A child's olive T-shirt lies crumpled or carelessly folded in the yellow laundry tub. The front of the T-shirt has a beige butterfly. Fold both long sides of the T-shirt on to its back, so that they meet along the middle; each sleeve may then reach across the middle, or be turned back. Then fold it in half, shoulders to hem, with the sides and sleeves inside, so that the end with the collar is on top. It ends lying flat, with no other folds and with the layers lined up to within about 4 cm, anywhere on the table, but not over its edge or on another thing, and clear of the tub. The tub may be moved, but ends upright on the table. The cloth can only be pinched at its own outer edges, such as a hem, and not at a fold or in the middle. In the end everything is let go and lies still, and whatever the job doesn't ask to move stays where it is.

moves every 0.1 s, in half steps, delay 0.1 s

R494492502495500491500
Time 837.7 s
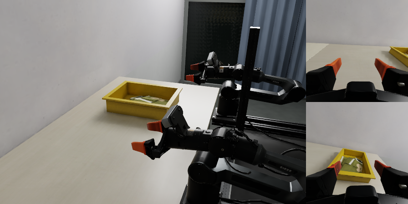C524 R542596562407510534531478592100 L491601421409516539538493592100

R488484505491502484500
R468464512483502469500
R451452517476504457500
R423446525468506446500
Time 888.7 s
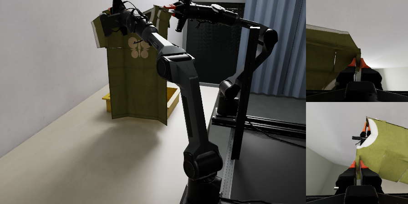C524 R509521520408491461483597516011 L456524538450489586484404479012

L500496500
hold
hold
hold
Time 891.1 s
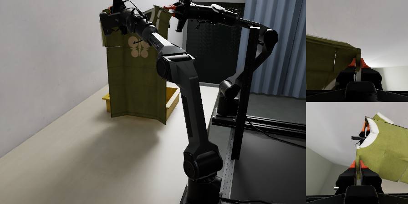C524 R509521520408491461483597516012 L456523538450488586484404478012

hold
hold
hold
hold
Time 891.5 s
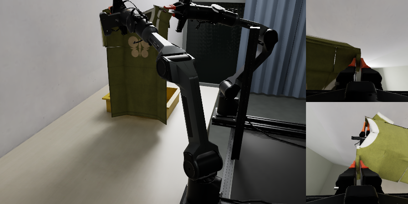C524 R509521520408491461483597516012 L456523538450488586484404478012

hold
hold
hold
hold
hold
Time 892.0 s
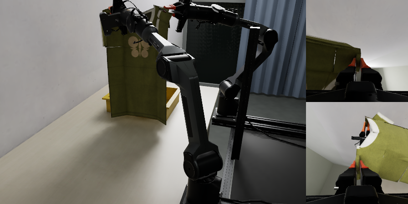C524 R509521520408491461483597516012 L456523538450488586484404478012

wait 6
R500508497501500499490 L500506497497502500490
R499514496502500496490 L500514494496502498490
R498530486505498490490 L498534486490502495490
R497542479504496486490 L493544474488502495490
R494550463505494485490 L487544455486500493490
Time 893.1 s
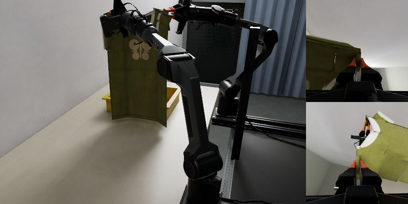C524 R509526518408496460488597519012 L457529538452495587481403484011

R490550455505494485490 L482540441488500495490
R484546439504492486490 L479534422486500493490
R477542429504490486490 L476530412485502492490
R474538422504488489490 L477528408485504492490
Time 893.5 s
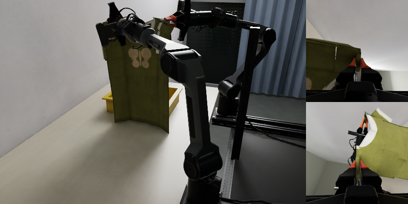C524 R509533509411505455494597522011 L453536527452503588477403491011

R472532420502488490490 L482528410485506492490
R477518438500494494490 L489524430489506494490
R483504454 L495518449493506495490
R490494474 L502510472496506498490
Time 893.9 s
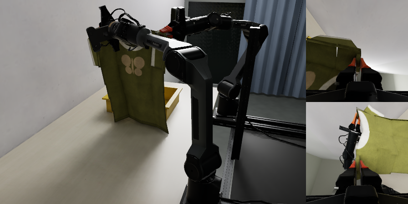C524 R505541498414514451501597526011 L449539514453510588473404497012

R492488485 L507506486
R495486491 L507504493
R496486493 L507502493
R496486493 L507502493
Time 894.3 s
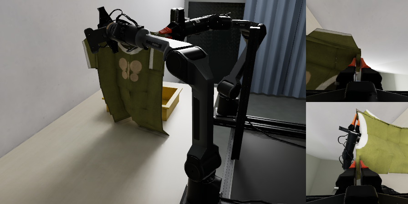C524 R505541497414514451501597526011 L449540513454511588474404498012

R496486493 L507502493
R498490494 L504502496
R499494496
hold
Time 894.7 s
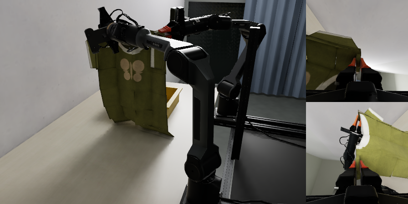C524 R504540497414512451500597524011 L450540513455511589473404499011

hold
hold
hold
hold
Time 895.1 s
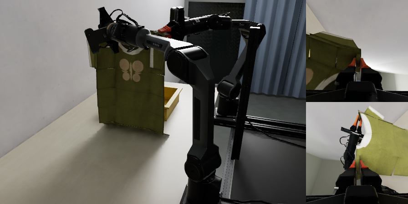C524 R504540496414512451500597524011 L450540513455511589473404499011

hold
hold
hold
hold
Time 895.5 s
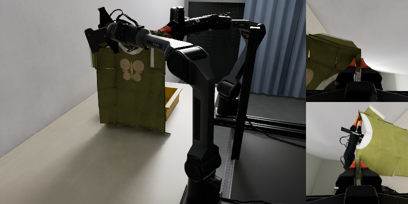C524 R504540496414512451500597524012 L450540513455511589473404499011

hold
hold
hold
hold
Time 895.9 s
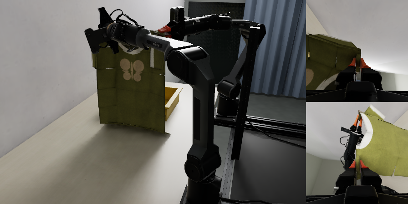C524 R504540496414512451500597524012 L450540513455511589473404499011

hold
hold
hold
hold
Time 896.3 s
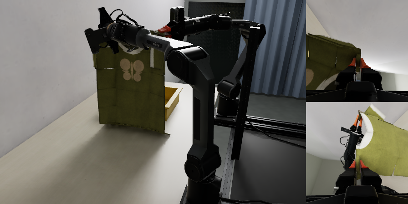C524 R504540496414512451500597524012 L450540513455511589473404499011

hold
hold
hold
hold
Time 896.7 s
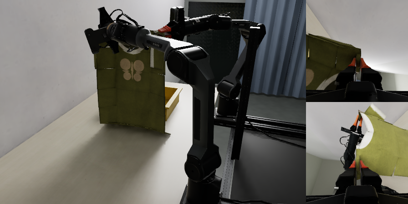C524 R504540496414512451500597524012 L450540513455511589473404499011

hold
hold
hold
hold
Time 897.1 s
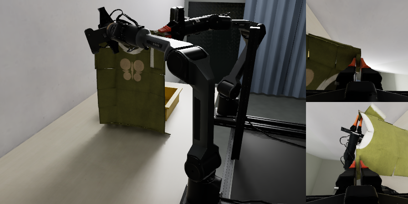C524 R504540496414512451500597524012 L450540513455511589473404499011

hold
hold
hold
hold
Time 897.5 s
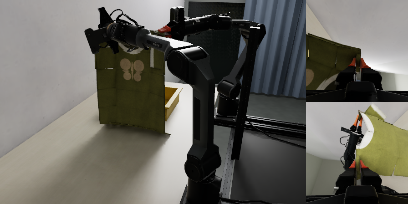C524 R504540496414512451500597524012 L450540513455511589473404499011

hold
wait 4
R496508490503498497490 L498506489
R494514481503496497490 L494514478496502498490
R489534454506492492490 L487532452490502495490
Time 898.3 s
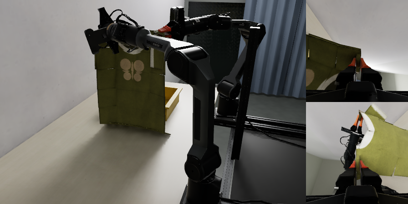C524 R504540495414512450500597525012 L450541511456512589473404499011

R484552434508490488490 L480546432485504492490
R480566417510488484490 L477560414481508490490
R477574408511486482490 L473568403478510490490
R475578402514486482490 L475576396475512490490
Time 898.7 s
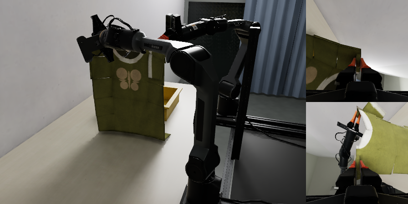C524 R501550482419522446506595530012 L445550497459523588468406509011

R475582396514484482490 L474582395472514490490
R474586395514484482490 L475586394472516490490
R475590394515484484490 L474592392469516490490
R475592394517484483490 L471602392465516491490
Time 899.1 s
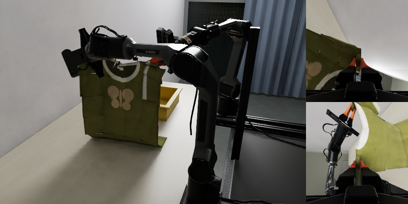C524 R497564464427534441511591539012 L440561479466537587464410524011

R477592395517484483490 L468610392462516491490
R477596395517484483490 L467612393461514495490
R480600395519482483490 L466608392459514499490
R479604398519482483490 L463606391454512506490
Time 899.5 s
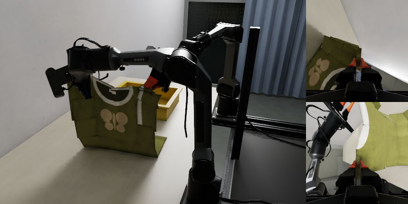C524 R492580446436545438514587548012 L435578460473555579464418544011

R482604398519480483490 L463606391451512508490
R482606401519478483490 L463608394447516512490
R483608403519474486490 L464610396442522513490
R487614407518472487490 L464616401434536513490
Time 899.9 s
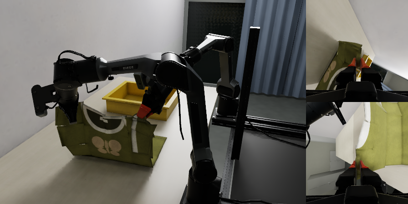C524 R488597428448556436514580558012 L429594443475573563473432568011

R489618411518468487490 L465620406427546514490
R492618419515466490490 L467622414417558512490
R495618425513464491490 L471622422412566509490
R497606439510466494490 L477612438410568504490
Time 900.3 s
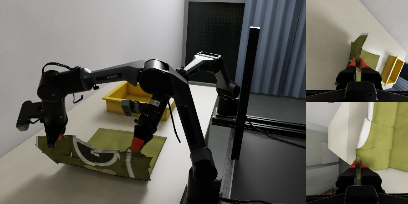C524 R484617413462563432506575566012 L424613428483593534502466594011

R499594453507470493490 L483600451409568500490
R500568473503476495490 L489574464425552500490
R499546487503482495490 L490552474438538499490
R499522499502490496490 L491528484463520501490
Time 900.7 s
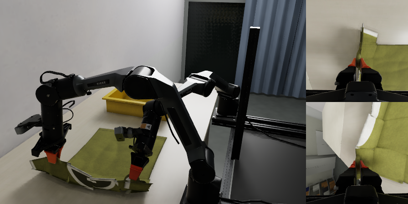C524 R484631405473565429498573568012 L423626422489599497534507594012

R500508506502494496490 L492514491480508502490
R499502508 L495508494490502501490
R499500508 L496506496
R501502510 L496506496
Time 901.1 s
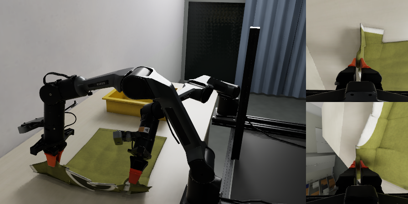C524 R484631405474565429496573568012 L423627421488599490539514591012

R501502510 L496506496
R501502507 L497506497
R501498504 L497504500
R501496501
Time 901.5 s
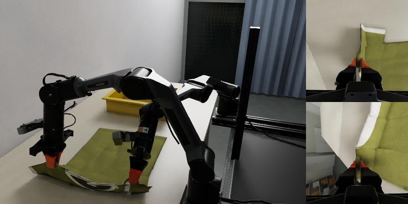C524 R484632406476566429497572569012 L422628421488599488538515591012

R500496500
R500496500
hold
hold
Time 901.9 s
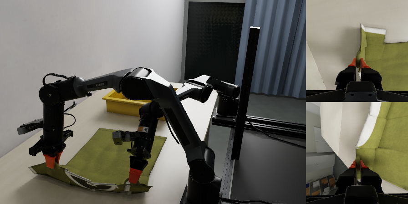C524 R484632406476566429497573569012 L422628421488599488538515591012

hold
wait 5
R499498499499502501506 L501500499501500501505
R499498496497502503500 L500500497
R495498488494504505514 L498502489501500501514
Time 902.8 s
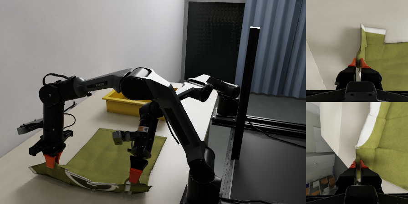C524 R484632406476566429498573569012 L422628421488599488538515591012

R494498478490504506506 L494502478500500503506
R493488468485506510509 L491496468501502504509
R495480459482506513506 L487488455501502504506
R498460459482506516507 L486462451502502509506
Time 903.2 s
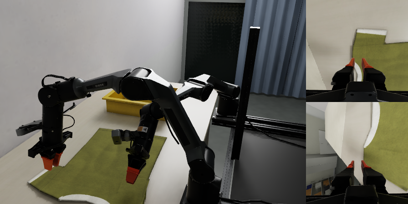C524 R482629404470560426496577564026 L421628417488599488538516591025

R501442465482506516500 L486438457502504511500
R507430499499502508500 L487418485503518516500
R515420532515496505500 L491410511502530517500
R527438585538490501500 L498432549501556513500
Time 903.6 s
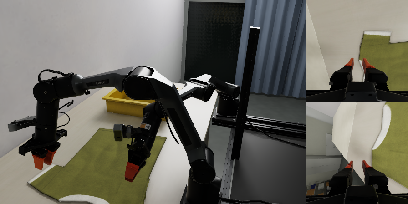C524 R483620402466556424492579561029 L418619413480597489543519588027

R533464625554488498500 L504456580499574508500
R535494661564488500500 L510486614496598501500
R540512678568488501500 L513504635494612500500
R541518685566488506500 L518512644492620499500
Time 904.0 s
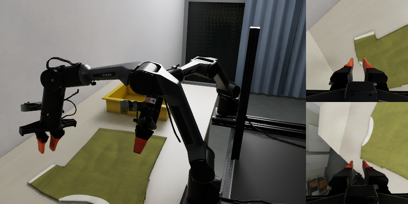C524 R489613425472577443488556582029 L420615427476597498579521557027

R541516685562488507500 L522520646490622498500
R526506680552492507500 L523522629492610499500
R512498676545496508500 L526520614492596499500
R491486668534502508500 L522514582496570498500
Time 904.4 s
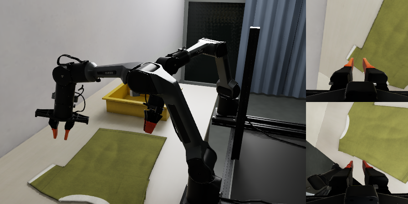C524 R494613452472589464482532593029 L423618447479597506598521503027

R478480663527508506500 L518510556497550497500
R473474657520512504500 L512506532500528497500
R472474656515514502500 L509504513500512497500
R479474655514514501500 L505502506
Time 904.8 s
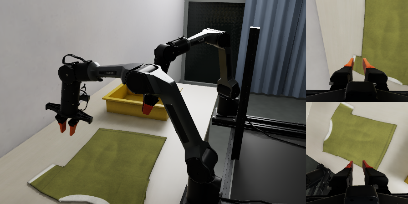C524 R490607481467592477487519597029 L425619457480598510595521476027

R486476656514514501500 L505502503
R500478657516514500500 L504502502
R510480656514514498500 L504502502
R523482656514516498500 L504502502
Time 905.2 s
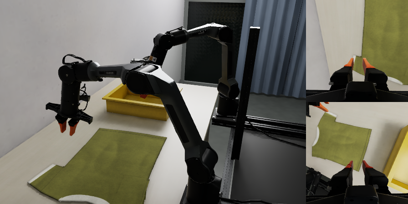C524 R489602507464592486496514599029 L425619457481598510595521476027

R532484654513516497500
R544486650513516497500
R554488649513516497500
R566492642512516495500
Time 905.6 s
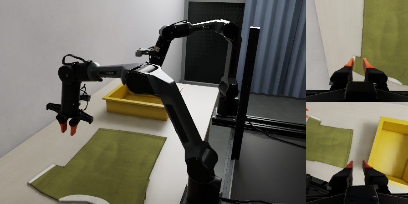C524 R495597533463593494506509599029 L426619457481598510595521476027

R574494638513516494500
R572498618512514492500
R568500598510514494500
R552504568507510493500
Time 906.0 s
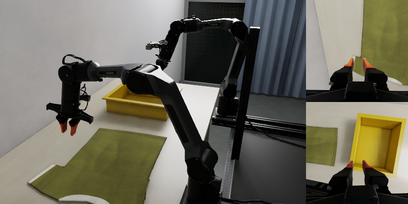C524 R506595553464593502516504599029 L426619457481598510595520476027

R538504549506506495500
R521506527504502496500
R512506513
R505506506
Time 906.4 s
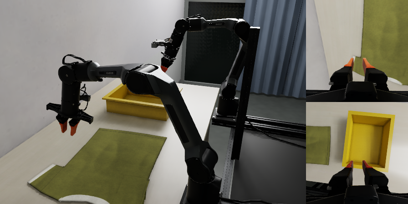C524 R510595559464593504518502598029 L426619457481598510595520476027

R504506504
R504506504
R504506504
R504506504
R503504503
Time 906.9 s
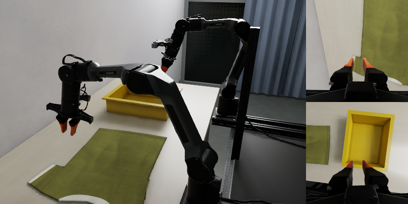C524 R510595559465593505518502598029 L426619457481598510595520476027

hold
hold
hold
hold
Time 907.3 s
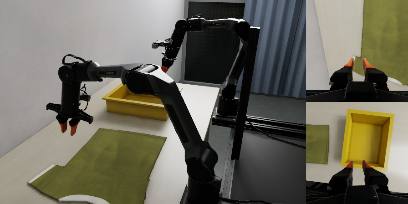C524 R511596559465594505518501598029 L426620457482598510595520476027

L500512500499500499500
L500524500498500494500
L500552500495500488500
L500576500492500485500
L501590501491498484500
L500596503491498484500
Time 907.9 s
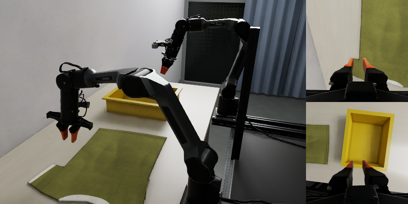C524 R511596559465594505518501598029 L426631457490599506596511475027

L497584503494498487500
L496572504495498491500
L496552504
L494536505499498499500
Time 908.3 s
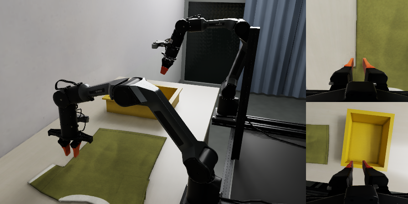C524 R511596559466594505518501598029 L427645456499600502597502475027

L493522507
L491514505
L493504507
L491500505
